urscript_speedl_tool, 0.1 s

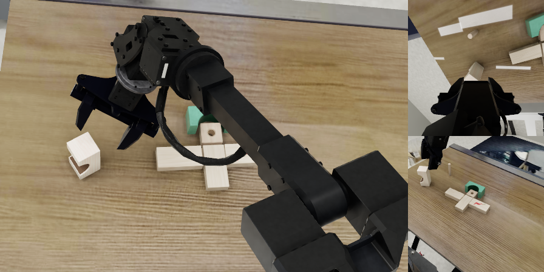R -15 617 289, -29 94 -16, 92 23 -33, 44. Camera 710, 14 90 42, 99 -15 0

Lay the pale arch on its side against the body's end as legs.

speedl(in_tool([-0.036, -0.018, -0.005, -0.24, 0.84, -1.42]), a=5)
rq_move(50)
